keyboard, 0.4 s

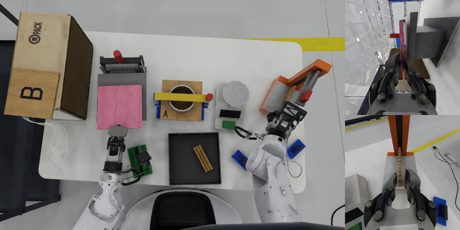R 390 880 169, 46 39 80, 86 0 -50, 19. L -179 855 101, 10 3 99, 0 100 -2, 6. Camera 983, 0 99 17, 100 0 0

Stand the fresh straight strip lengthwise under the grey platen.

R> a19 r3 s33 i2 q5 L> a1 f6 w3 z18
